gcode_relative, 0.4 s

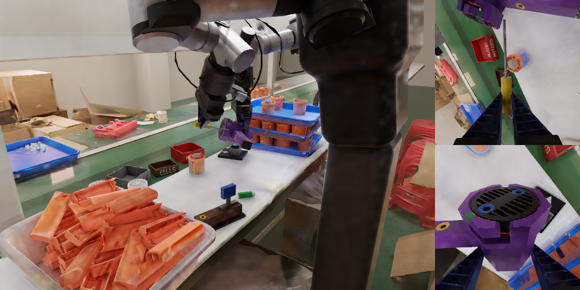R 353 -108 116, -2 4 -100, 73 -69 -4, 68. L 378 86 188, 49 -27 -83, -72 41 -56, 16. Camera -192 761 439, 57 -75 -34, -80 -60 -1

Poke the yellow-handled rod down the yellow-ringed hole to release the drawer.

T1 G91 G1 X23.8 Y-18.6 Z4.9 A1.3 B-3.4 C18.4 S26.5
T2 G91 G1 X-7.1 Y-31.2 Z-2.9 A2.0 B-1.3 C-4.9 S0.0
